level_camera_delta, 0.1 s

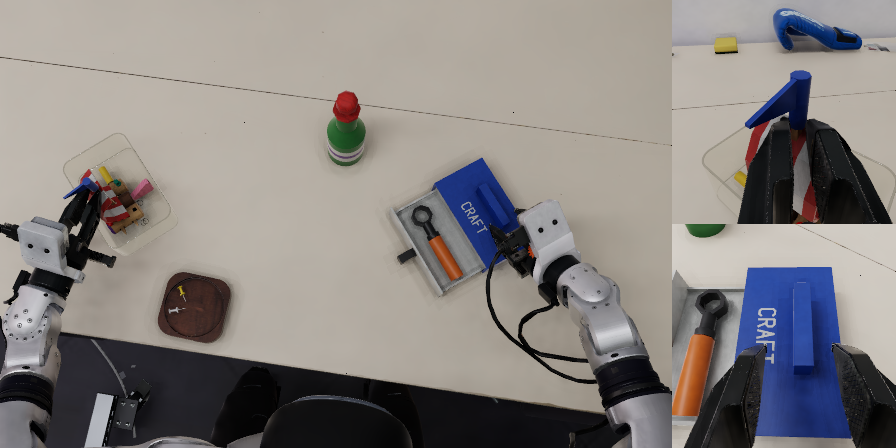R 231 899 238, -40 57 71, 87 -1 50, 38. L -314 849 261, 29 10 95, 96 1 -29, 9. Camera 970, 0 97 25, 100 0 0

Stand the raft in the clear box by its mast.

R500500500500500500499 L501510500499501500491
